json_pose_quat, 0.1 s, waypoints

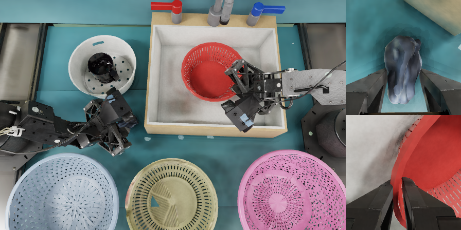R 124 -173 64, 31 29 -90, 60 67 43, 4. L 32 141 22, 33 -39 -86, -82 -57 -5, 32. Camera -129 3 677, 28 0 -96, 0 -100 0
{"right": {"position": [0.124, -0.173, 0.064], "rotation": [0.096, 0.353, 0.910, 0.197], "gripper": 0.004}, "left": {"position": [0.032, 0.141, 0.022], "rotation": [0.100, 0.851, -0.453, 0.246], "gripper": 0.032}}

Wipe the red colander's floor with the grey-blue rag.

{"right": {"position": [0.123, -0.174, 0.063], "rotation": [0.096, 0.354, 0.910, 0.193], "gripper": 0.000}, "left": {"position": [0.033, 0.139, 0.023], "rotation": [0.097, 0.851, -0.455, 0.244], "gripper": 0.000}}
